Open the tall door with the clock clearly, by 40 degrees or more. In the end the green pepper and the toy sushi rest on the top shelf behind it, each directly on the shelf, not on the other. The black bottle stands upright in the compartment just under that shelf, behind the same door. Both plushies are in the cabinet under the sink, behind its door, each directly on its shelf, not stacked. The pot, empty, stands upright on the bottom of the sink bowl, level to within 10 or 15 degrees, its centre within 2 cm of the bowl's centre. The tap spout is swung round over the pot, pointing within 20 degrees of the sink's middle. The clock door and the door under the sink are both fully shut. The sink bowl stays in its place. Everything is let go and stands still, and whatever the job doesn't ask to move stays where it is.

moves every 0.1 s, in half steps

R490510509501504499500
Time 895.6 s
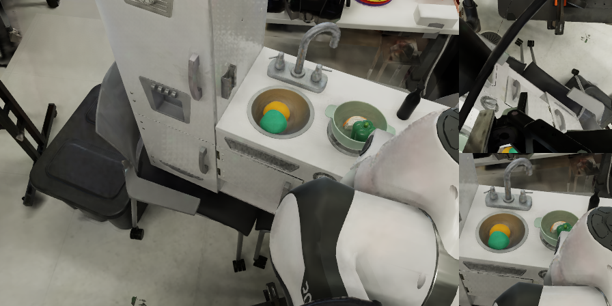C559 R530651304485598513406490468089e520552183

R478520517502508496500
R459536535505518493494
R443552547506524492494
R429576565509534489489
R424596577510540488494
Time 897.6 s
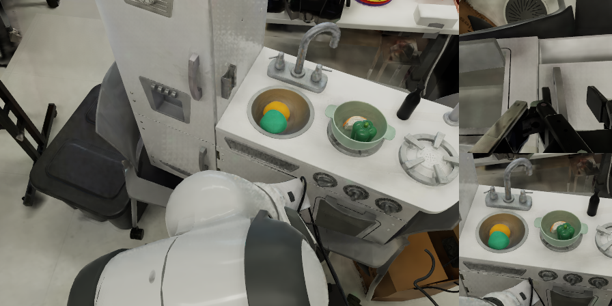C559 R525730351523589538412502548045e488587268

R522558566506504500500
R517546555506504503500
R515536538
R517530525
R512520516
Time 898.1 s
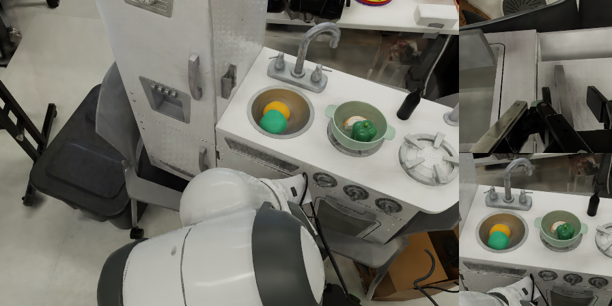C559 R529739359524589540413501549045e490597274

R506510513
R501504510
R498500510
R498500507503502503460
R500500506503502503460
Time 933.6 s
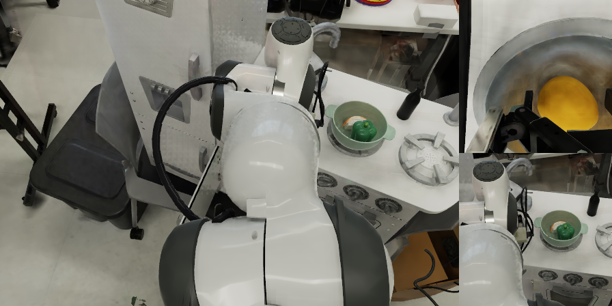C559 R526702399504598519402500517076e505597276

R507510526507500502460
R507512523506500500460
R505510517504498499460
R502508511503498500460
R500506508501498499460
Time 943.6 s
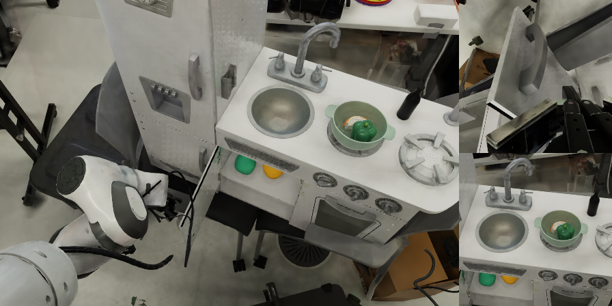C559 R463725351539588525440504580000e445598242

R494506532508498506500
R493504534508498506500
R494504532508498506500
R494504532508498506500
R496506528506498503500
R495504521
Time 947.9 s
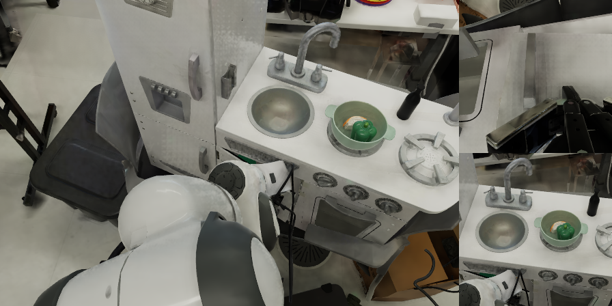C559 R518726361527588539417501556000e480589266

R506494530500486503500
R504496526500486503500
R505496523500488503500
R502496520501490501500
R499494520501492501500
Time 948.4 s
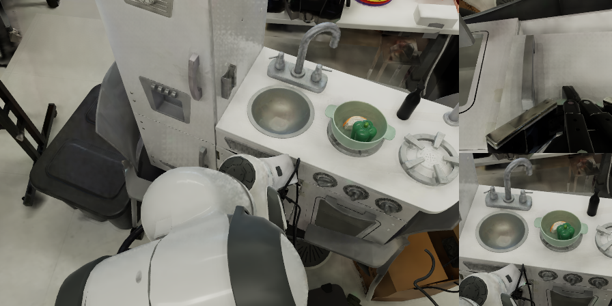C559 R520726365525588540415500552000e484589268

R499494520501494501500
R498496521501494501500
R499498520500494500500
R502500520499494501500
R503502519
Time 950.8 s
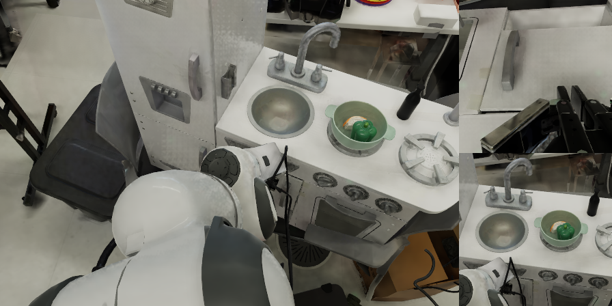C559 R511714366524586545411501546010e478583261

R388346469524502491500
R390342484527502491516
R396344492529504490509
R404344501529504490516
R406344510532504490509
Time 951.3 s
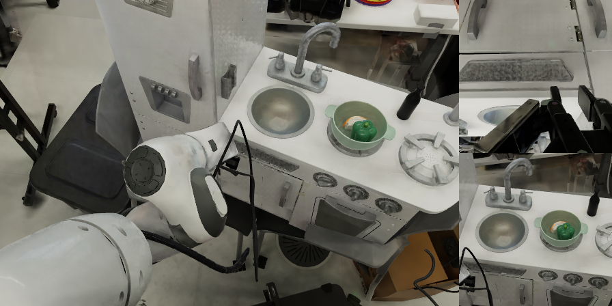C559 R489685368529575559410501543030e459577239

R413346520533502489515
R416350530535502487508
R426362538532502487512
R430372542530502489506
R458410555524504491505
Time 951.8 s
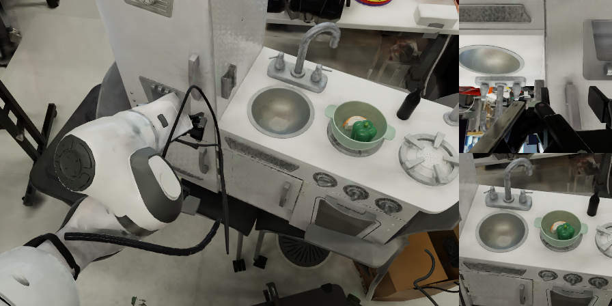C559 R474660374532563571408502540048e449579226

R481442566519504497500
R498470566513506499500
R505482565510506502500
R509492551508504503500
R510496534507504505500
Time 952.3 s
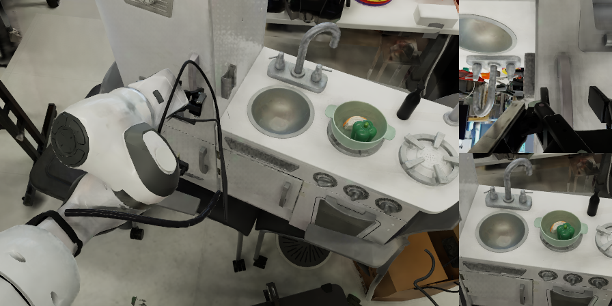C559 R476656385535558573409503541048e447584231

R501496518505502506500
R491494508505502506500
R484492504505500506500
R482492501505500506500
R483494499505500506460
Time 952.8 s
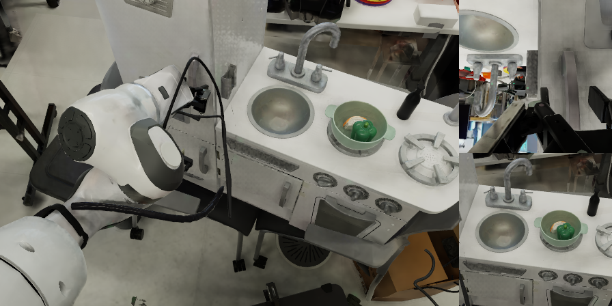C559 R478656387536558573409503542047e448585233

R483494499505500506460
R486494499504500504460
R489494499504500504465
R493496498503500503475
R494498497501500501484
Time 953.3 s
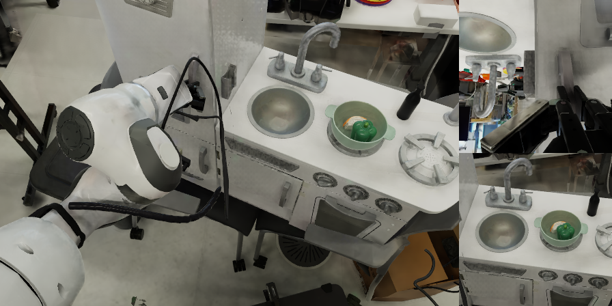C559 R477655387535558574410501543012e447585232

R492498500503498500488
R492498500503498500488
R492498500503498500488
R492498500
R492498500
R492498500
R492498500
R492498500
R492498500
R492498500
R492498500
R492498500
R492498500
R492498500
R492498500
R481498485503504500490
R470498473503510500490
R450498451503520500490
R431498433500526500490
R412498421499532499490
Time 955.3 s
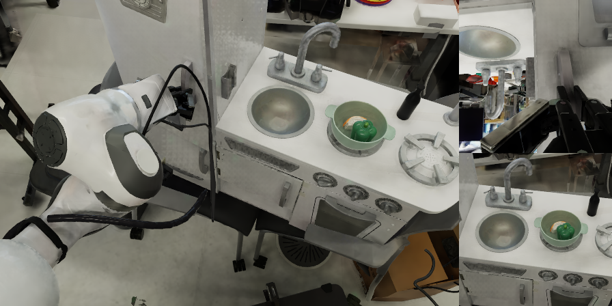C559 R472655381541558570414499552013e442589226

R398498417500536497490
R387498424502538496490
R384498432500538494490
R384498446500536494490
R386498458500534494490
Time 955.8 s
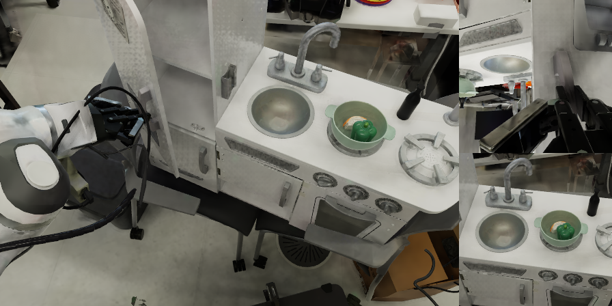C559 R452655366556559558429499570015e433599213

R385498472500526494490
R385498480499518496490
R384498492500512497490
R384498500499508499490
R386498512499504499514
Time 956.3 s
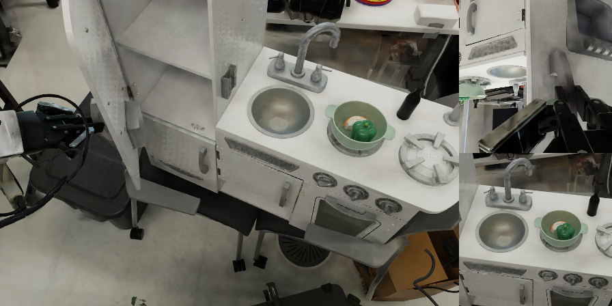C559 R430655362562557554435499576017e431607215

R387498519499500499505
R388498532499494499507
R392496539497492497500
R413494547499492496500
R431492552499494496500
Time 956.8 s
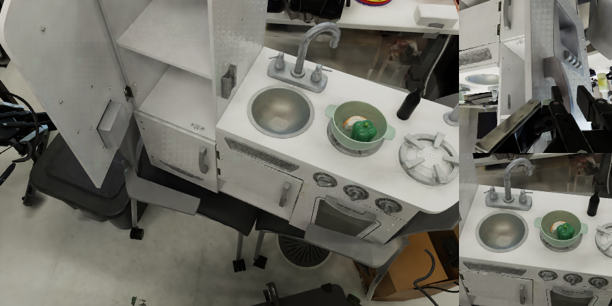C559 R407656366557559558429498571024e432612225

R454490547
R470490541500498494500
R487490528
R501490518500504494500
R511490509500506494500
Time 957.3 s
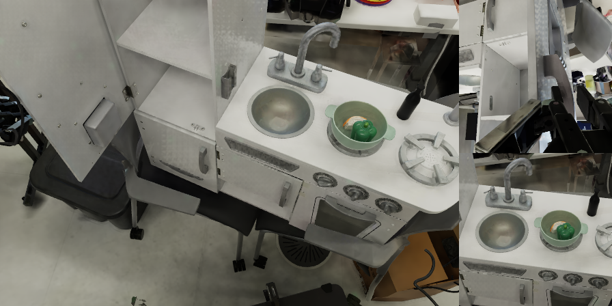C559 R399657371554559560426498568024e435616234

R515490505500506494500
R520490504500506494500
R521490502500506494500
R520490504502506496500
R514492503
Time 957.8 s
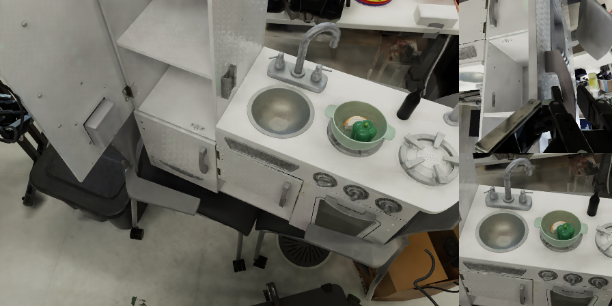C559 R401656371556558559428500569024e435616236

R507496502
hold
hold
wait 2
R488496487
R476490473
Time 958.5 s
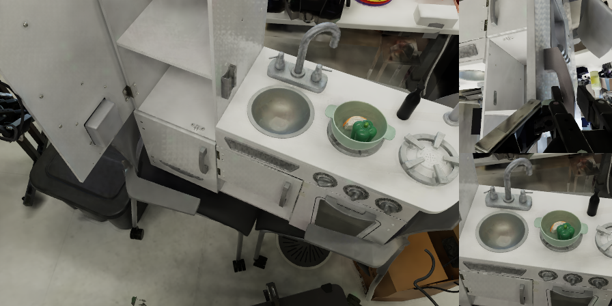C559 R401655371557557559428500570024e436616236

R457482450
R440474431
R431466406496500501500
R427460388
R471460400493496507500
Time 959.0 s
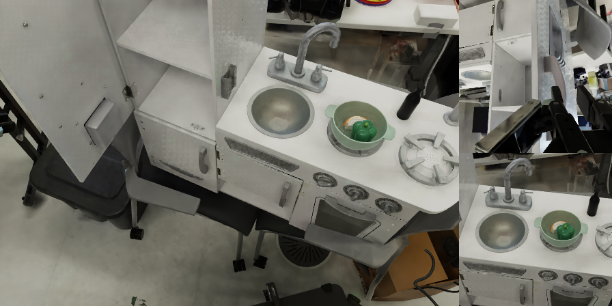C559 R391651360557557559428500569024e434615233

R517474414491492508500
R573480420487490512500
R587492435485490511500
R631500430480486513500
R665506428474484516500
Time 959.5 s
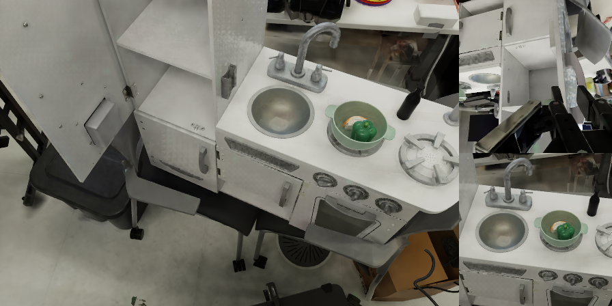C559 R397645348551562559425498566024e433601212

R694508445472484520500
R713512455468484524500
R712520480465488527500
R705522502466490528500
R692520520467492530500
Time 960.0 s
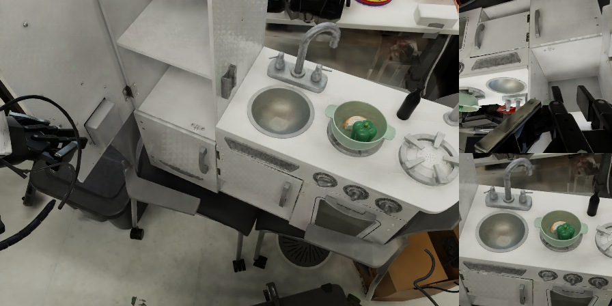C559 R433644346544574550424502565024e443581202

R682514534470492530500
R676508542473492530500
R673504548474494531500
R670502550476494530500
R669500552477492529500
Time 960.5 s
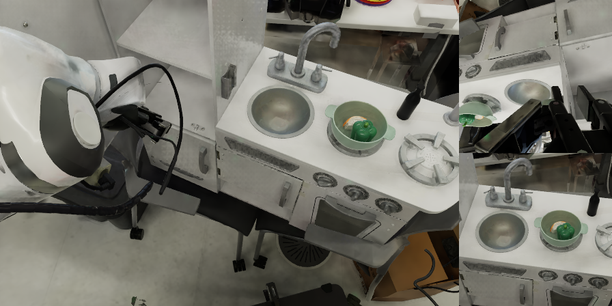C559 R469645355535586536425504566024e458567215

R666506552482486527500
R663506551486480526500
R663508549490468522506
R665512544496460520506
R665518539504448516510
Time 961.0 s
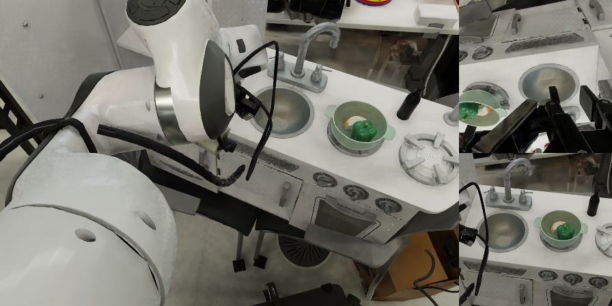C559 R503647365524592530416503555031e477560229

R667524532509438513506
R663534522514430509511
R613526508514446509507
R606524504514448506500
R568518500513460505500
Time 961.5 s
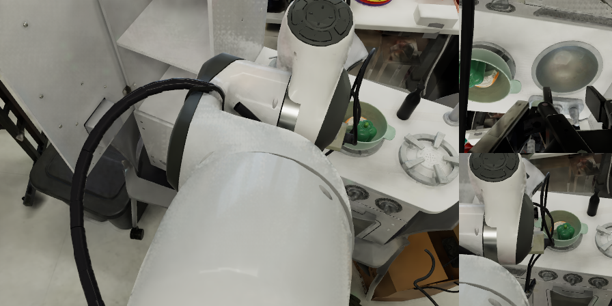C559 R529652369508592539403499523043e495557235

R585524504514456503506
R578524502513464502506
R606528504514458501500
R592520503514466498500
R609524506514462498504
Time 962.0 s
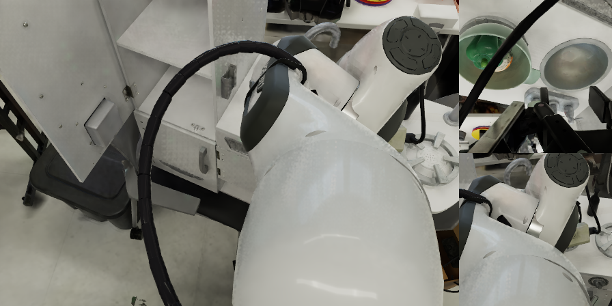C559 R544654371495589545400496497049e504558239

R620532507513456496500
R619538508510456496507
R617542510509460495500
R594540511507470496500
R570536512506476497500
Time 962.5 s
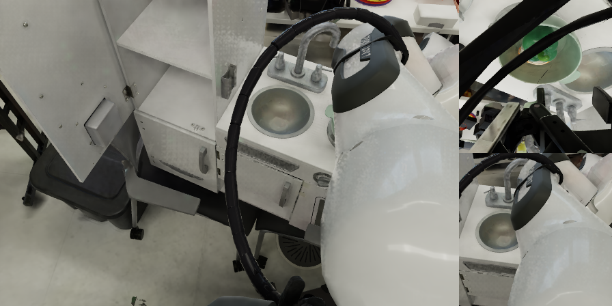C559 R561657372485586548404498472056e512561245

R545532511503486497500
R528528507503492497500
R520524504
R516524499
R517522495
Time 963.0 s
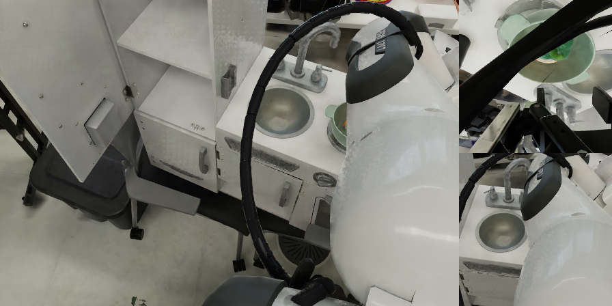C559 R563658374483586548406500467056e514563248

R520522492
R520520492
R516516494
R509508495
hold
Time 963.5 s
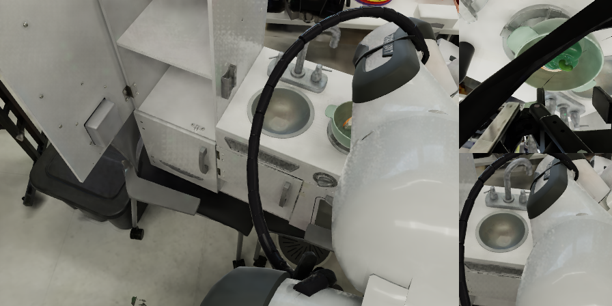C559 R566661373483586549405499467056e514564249

hold
R497496500
R497496500
R497496500
R497496500
R497496500
hold
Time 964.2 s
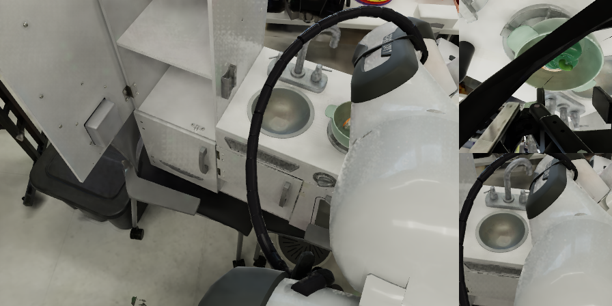C559 R566661373483586549406500467056e514564249

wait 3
R503514500
R503528503
R504548504
R504566504
R505576506
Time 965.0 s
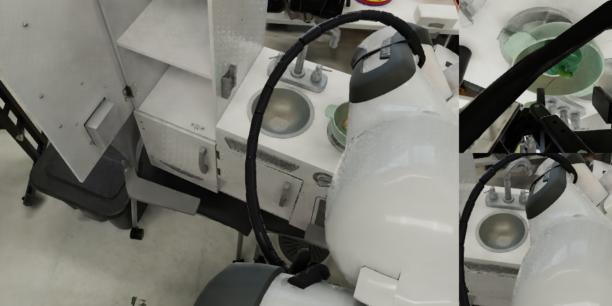C559 R565665373482585549405499468056e514565251

R507578507
R508570506
R508562506
R506548503
R503540500
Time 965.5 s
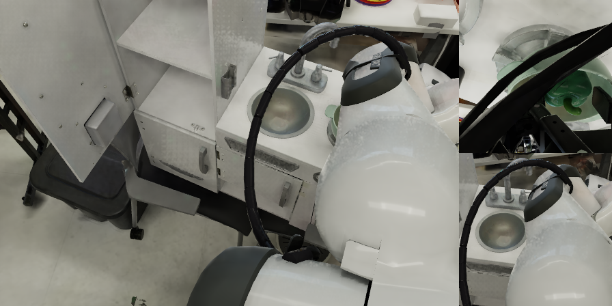C559 R565675373483586548405499468056e514568255

R503528500
R503520500
R506514500
R506512500
R506512500500498500460
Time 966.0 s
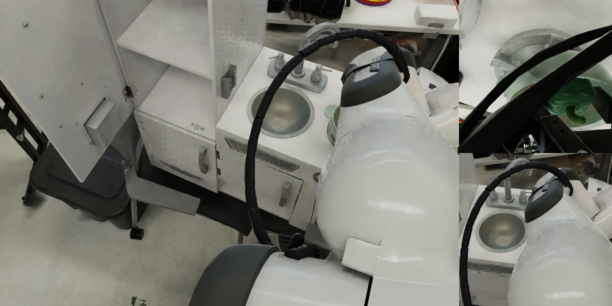C559 R565677373483586549405500468054e514569256

R503510500500498500460
R501506501500498500460
R500502503500498500460
R499504501500500500460
R499504501499500501460
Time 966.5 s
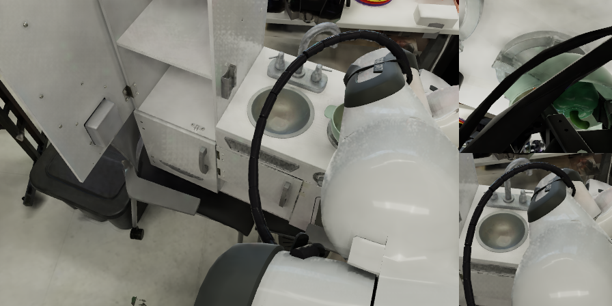C559 R566677373483585549406500467042e515569256

R499504501499500501460
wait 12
R500484497
R500466497
R500432497
R500400497
R485362492499508501490
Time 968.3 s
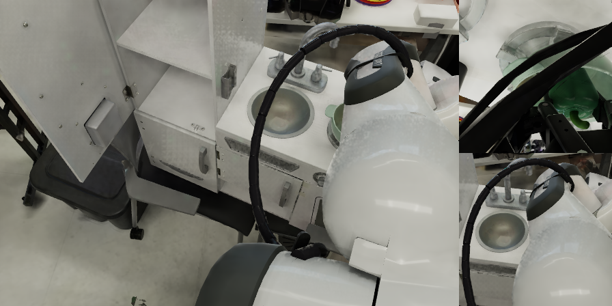C559 R567673375483586548406500467042e515568255

R464338487499514501490
R409356477494536503490
R370388470491552505490
R378432465493548504490
R379458462494552503490
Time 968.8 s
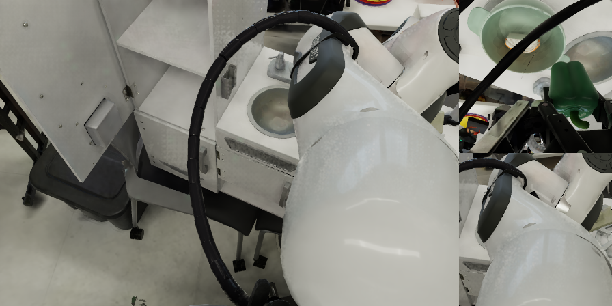C559 R551653376493588546401499488042e508560244

R414474462497542503490
R415474461497548503490
R429472464498540504490
R412466466498546504490
R421468469501540504490
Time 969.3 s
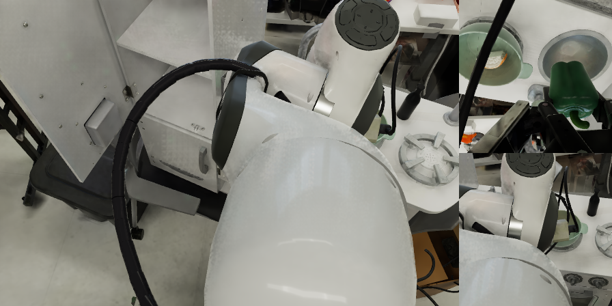C559 R535651373506591542401500514042e501557238

R402466470498548504490
R419472471500540506490
R389470474500546506490
R364468475497552506490
R338464485500548503490
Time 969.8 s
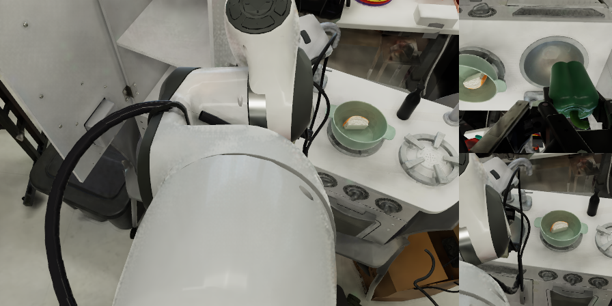C559 R514647371516591538409499541042e493556233

R323460502506540500490
R329462523513522494490
R338466539519510488490
R346468551523498484490
R344470561525488483490
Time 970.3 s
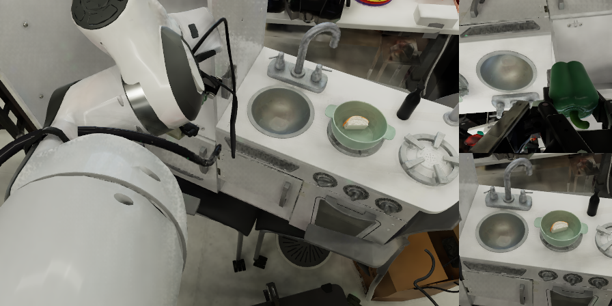C559 R478643376522587544412498547042e480560233

R348470579528482483490
R353470594531480483490
R388476621528484486490
R420482641522488488490
R460486652516494494490
